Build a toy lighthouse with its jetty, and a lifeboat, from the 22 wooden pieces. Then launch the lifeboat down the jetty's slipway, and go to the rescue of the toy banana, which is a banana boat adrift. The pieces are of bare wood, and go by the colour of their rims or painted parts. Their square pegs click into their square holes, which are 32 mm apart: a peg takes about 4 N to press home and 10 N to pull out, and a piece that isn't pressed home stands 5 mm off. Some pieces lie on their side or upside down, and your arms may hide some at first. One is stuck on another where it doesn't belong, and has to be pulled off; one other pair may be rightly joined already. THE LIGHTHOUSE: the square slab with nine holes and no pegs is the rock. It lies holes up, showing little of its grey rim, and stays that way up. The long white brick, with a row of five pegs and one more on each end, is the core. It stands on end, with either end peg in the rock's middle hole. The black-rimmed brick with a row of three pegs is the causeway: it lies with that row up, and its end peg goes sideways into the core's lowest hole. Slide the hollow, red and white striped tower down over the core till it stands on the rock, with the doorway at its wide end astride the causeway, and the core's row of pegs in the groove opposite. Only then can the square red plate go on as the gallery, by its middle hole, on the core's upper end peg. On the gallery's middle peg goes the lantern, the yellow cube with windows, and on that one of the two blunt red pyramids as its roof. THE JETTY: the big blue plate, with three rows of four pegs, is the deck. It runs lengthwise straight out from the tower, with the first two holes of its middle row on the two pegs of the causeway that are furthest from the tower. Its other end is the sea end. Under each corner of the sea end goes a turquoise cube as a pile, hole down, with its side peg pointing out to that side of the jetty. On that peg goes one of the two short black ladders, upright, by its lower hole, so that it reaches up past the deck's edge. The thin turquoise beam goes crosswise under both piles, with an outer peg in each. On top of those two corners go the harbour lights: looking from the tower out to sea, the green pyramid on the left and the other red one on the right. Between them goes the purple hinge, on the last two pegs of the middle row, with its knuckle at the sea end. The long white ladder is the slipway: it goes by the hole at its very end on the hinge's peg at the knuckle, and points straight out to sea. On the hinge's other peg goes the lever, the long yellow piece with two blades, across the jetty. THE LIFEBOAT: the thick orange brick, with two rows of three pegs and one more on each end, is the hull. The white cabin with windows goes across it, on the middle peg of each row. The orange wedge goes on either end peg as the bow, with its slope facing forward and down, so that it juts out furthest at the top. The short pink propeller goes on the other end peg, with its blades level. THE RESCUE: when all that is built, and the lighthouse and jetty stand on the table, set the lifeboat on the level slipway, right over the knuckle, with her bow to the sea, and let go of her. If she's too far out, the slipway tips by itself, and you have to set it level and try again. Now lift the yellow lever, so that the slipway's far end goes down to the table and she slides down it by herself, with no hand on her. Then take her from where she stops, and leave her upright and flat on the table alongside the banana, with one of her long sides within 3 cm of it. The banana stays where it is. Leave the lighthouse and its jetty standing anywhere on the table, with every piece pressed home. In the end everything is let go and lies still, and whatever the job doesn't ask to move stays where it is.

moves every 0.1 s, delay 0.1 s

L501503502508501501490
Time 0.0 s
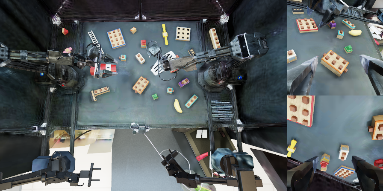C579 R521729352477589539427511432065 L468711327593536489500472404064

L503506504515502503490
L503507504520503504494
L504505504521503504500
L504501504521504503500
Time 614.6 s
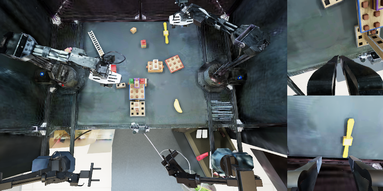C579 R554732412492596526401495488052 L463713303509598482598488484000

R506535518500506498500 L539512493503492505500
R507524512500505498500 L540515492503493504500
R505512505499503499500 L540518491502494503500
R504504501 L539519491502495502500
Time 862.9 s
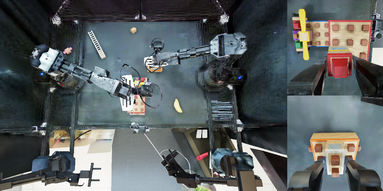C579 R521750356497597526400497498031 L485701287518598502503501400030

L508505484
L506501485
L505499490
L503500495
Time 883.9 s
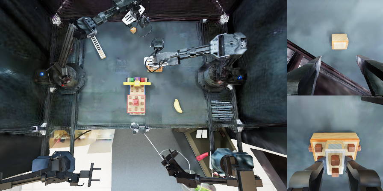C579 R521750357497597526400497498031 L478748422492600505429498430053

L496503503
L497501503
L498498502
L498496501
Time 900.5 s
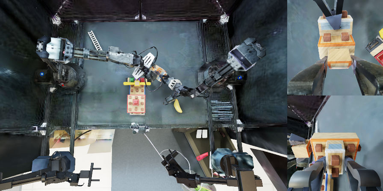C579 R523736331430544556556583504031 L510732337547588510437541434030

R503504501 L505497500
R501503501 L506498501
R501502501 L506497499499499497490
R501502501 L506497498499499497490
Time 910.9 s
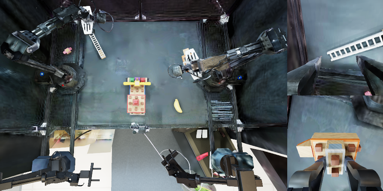C579 R561717346503592539534536413031 L419735404504598520506520402053

R496499497495505502490 L483502497498496501500
R496499497496505502490 L486503497498497501500
R495499497497504502490 L489502497499497501500
R495499498497504502490 L490502497
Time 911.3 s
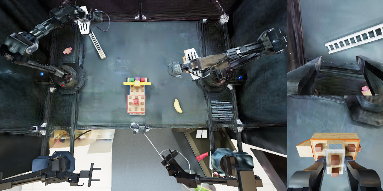C579 R562718345505593535530532410031 L414735403502598519510519402053

R495499498496503501490 L490502497499498500500
R495498498497504502490 L489502498499498501500
R495498498497503502490 L490502497499498501500
R495498498498502502490 L494502497
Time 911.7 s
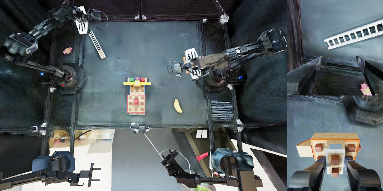C579 R563718345507594533527530409031 L411736403501598518513518402053

R494497499498502502490 L495502497
R494498500 L497500498
R493498500 L498501497
R494498500 L498501497
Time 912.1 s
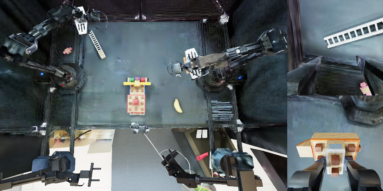C579 R563718345507594532526529408031 L411736403501598518513518402053

R494498500 L498501498
R494497499 L498501498
R493498499 L499501497
R493498499 L499501497
R494497499 L498500497
R494497499 L498502497
R494498500 L499501498
R494498500 L499501497
R494498500 L498501498
R494497499 L498501498
R493498497496504503490 L484504492498496500500
R493498494492507504490 L470507488496492500500
R492498492490510504490 L461509485494489500500
R493498491490511504490 L459509485494488501500
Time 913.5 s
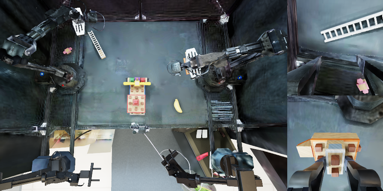C579 R563719343509596526520524405031 L403737400500599515520515403053

R493498490489512503490 L459508484495487502500
R494499491489512502490 L461508485495488502500
R494498492489513502490 L461508483495488502500
R494498491489513503490 L461509480495488502500
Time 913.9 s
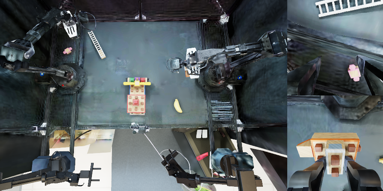C579 R563719340511599513507512401031 L390739395496599509535510407053

R494497491490512503490 L463509478495488502500
R492496490489512503490 L465510476494487501500
R491495490489512503490 L466510473494487500500
R491495491489512503490 L468510472494488500500
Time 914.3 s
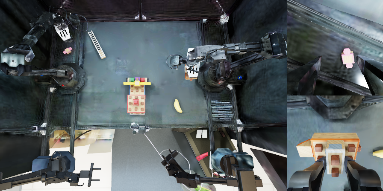C579 R564719337512599500493501400031 L379740387494600503549506413053

R490494491489512503490 L474519473493488500500
R489493490488514503490 L479527474493489500500
R488493492490512504490 L484527478494492500500
R487491492488513504490 L491519485496496500500
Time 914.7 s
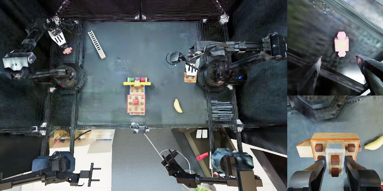C579 R563719334511599487479490403031 L372746379494600497560501420053

R484490491486515504490 L497511490497499499500
R482487490485517505490 L500506494
R481485491485518505490 L500505494
R479483492484517506490 L501505495
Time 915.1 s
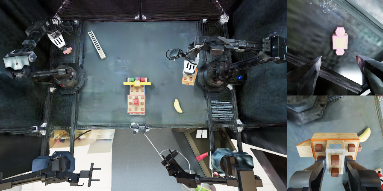C579 R561716331505595470463474411031 L371747378494600496561501421053

R479482492484517506490 L501505495
R476480495484518507490 L501504496
R477479495484517506490 L501505495
R475476498484517507490 L501505495
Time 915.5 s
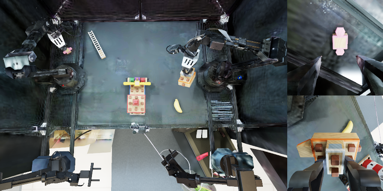C579 R556712328495589454447458426031 L371747378494600496561501421053

R475475500485517508490 L501505495
R473474503485517508490 L501505495
R473474504484516509490 L501504495
R470476506484515510490 L501504496
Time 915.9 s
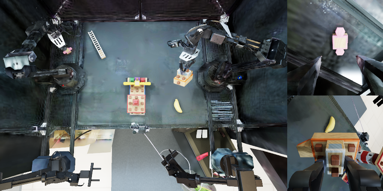C579 R550705327481579441437444446031 L371747378494600496561501421053

R469480508484514511490 L501505495
R463490510484514512490 L501504496
R458500512484513514490 L501505496
R459513513487512513490 L501505495
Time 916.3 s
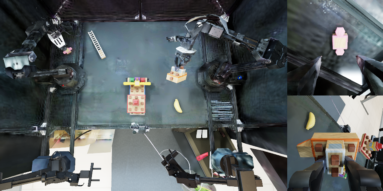C579 R539703328464564432437430467031 L371747378494600496561501421053

R462521514489512512490 L501504497
R465524515491512510490 L501504496
R470527516494512508490 L501504495
R474529517495512507490 L501504496
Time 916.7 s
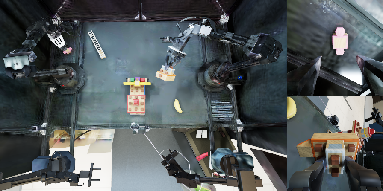C579 R528712331451553431442421482031 L371747378494600496561501421053

R477529517497512506490 L501504496
R483520512497509504490 L501504496
R488517512499508503490 L501504496
R490515511500507503490 L501504496
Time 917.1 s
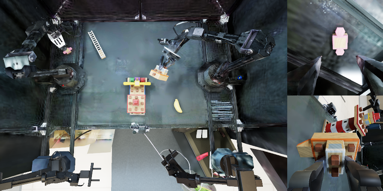C579 R523721334443549434443419489031 L371747378494600496561501421053

R492516512500508502490 L501504496
R493513511500507502490 L500504496
R494510510500506502490 L501504497
R494508509500505502490 L501505495
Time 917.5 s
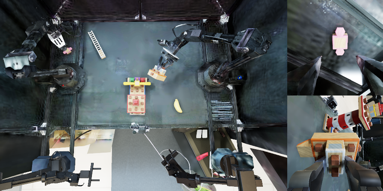C579 R521726336440549437442419492031 L371747378494600496561501421053

R494507509500505502490 L501504495
R494506509500505502490 L501504495
R495506509500505502490 L502504496
R495505508500504502490 L501504496
